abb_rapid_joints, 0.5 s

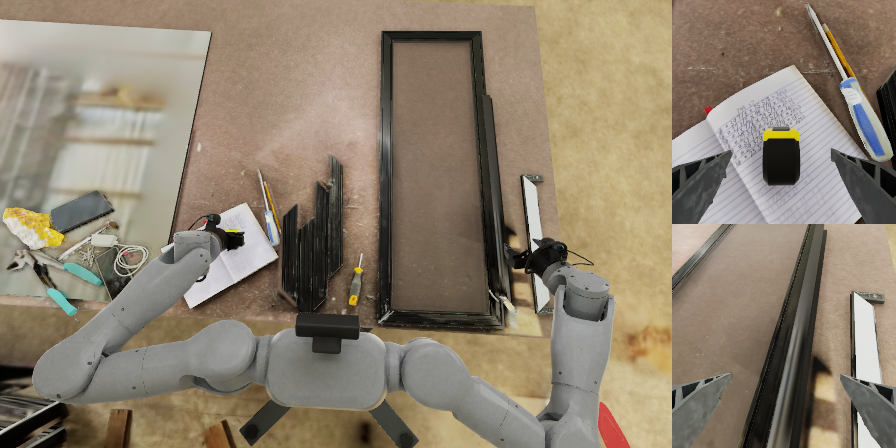R joints 7 31 -13 -105 62 36 36, 329 -502 150, 67 18 -72, 22 -98 -4, 82. L joints 25 13 -10 -136 -125 38 45, 318 318 97, 43 0 -90, 1 -100 1, 78. Camera 35 -16 1202, 29 2 -96, 6 -100 0
T_ROB_R: MoveAbsJ [7.2,31.2,-12.5,-104.8,61.6,35.5,36.0], vmax, fine, tool0;
T_ROB_R: g_MoveTo 82.1;
T_ROB_L: MoveAbsJ [24.7,13.5,-10.3,-136.4,-125.0,38.5,44.5], vmax, fine, tool0;
T_ROB_L: g_MoveTo 78.1;

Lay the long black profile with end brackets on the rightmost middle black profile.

T_ROB_R: MoveAbsJ [4.5,17.9,-17.9,-83.1,61.2,38.3,34.2], vmax, fine, tool0;
T_ROB_L: MoveAbsJ [23.8,15.5,-17.7,-137.5,-131.8,42.9,47.0], vmax, fine, tool0;
T_ROB_L: g_MoveTo 82.3;
